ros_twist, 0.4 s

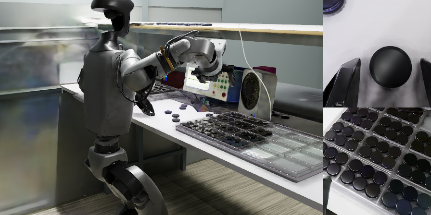R 162 -352 208, 70 37 -61, 46 -89 -2, 82. L 207 76 15, 42 -53 -74, -77 -64 2, 44. Camera -549 -1061 390, 56 79 -25, 81 -58 0

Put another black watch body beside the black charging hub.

right_twist: {linear: {x: 0.000, y: 0.000, z: 0.000}, angular: {x: 0.00, y: 0.00, z: 0.00}}
right_gripper: {position: 0.082}
left_twist: {linear: {x: -0.001, y: -0.001, z: -0.008}, angular: {x: 0.01, y: 0.00, z: 0.01}}
left_gripper: {position: 0.018}
